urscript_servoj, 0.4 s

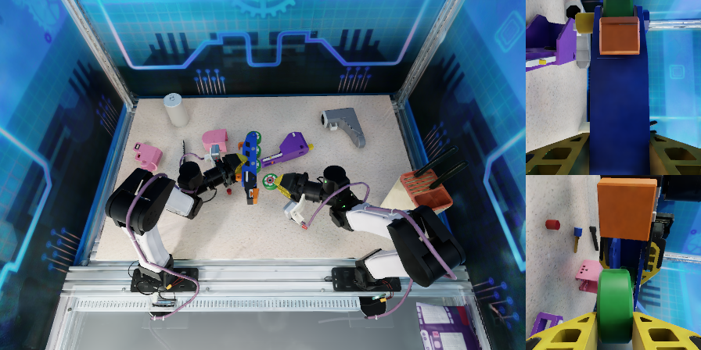R joints 29 78 22 41 -39 -103, 256 -44 157, 35 91 -20, 1 21 98, 20. L joints -21 104 26 77 38 -90, 336 62 153, 51 -86 -1, 0 -1 100, 33. Camera -164 -8 951, 49 1 -87, 0 -100 -2
servoj([0.5061, 1.3600, 0.3796, 0.7202, -0.6743, -1.8018]) # right
rq_move(201) # right
servoj([-0.3711, 1.8115, 0.4612, 1.3507, 0.6705, -1.5787]) # left
rq_move(166) # left

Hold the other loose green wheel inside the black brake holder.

servoj([0.5061, 1.3577, 0.3796, 0.7202, -0.6743, -1.8018]) # right
rq_move(238) # right
servoj([-0.3775, 1.8301, 0.4519, 1.3785, 0.6641, -1.5783]) # left
rq_move(203) # left
